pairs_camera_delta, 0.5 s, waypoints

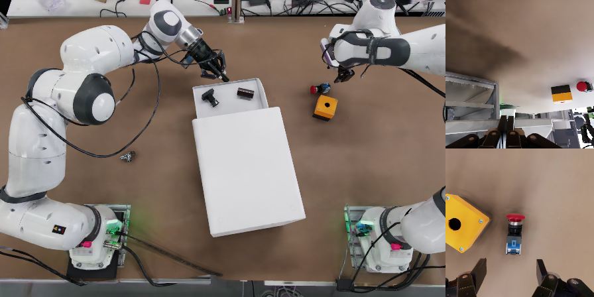R 449 -302 1075, 1 32 95, -27 -91 31, 64. L 12 -272 1038, 68 66 30, 63 -75 22, 1. Camera 1056, -2 -32 -95

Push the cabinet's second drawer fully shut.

R: position x=-1 y=+2 z=-4 rotation rx=+0.0 ry=+0.7 rz=+0.5 grip=-1 | L: position x=+9 y=+92 z=-35 rotation rx=+0.2 ry=+3.8 rz=+16.9 grip=-1
